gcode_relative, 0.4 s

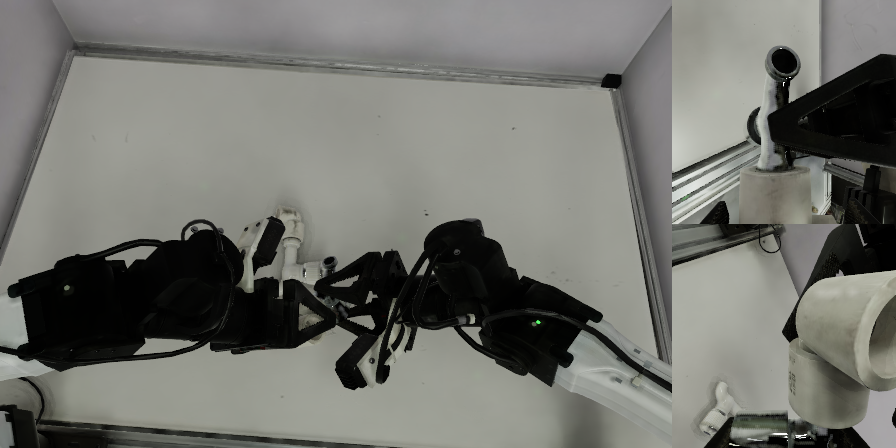R 188 -18 259, 6 88 -46, 40 40 82, 55. L 151 11 291, 16 -74 -65, -5 -66 75, 68. Camera -22 -25 911, 43 2 -90, 8 -100 2

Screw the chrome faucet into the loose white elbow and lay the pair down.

T1 G91 G1 X0.7 Y-1.1 Z-0.6 A-0.4 B0.2 C-0.3 S14.2
T2 G91 G1 X2.3 Y26.7 Z22.5 A0.2 B0.0 C-0.1 S67.6
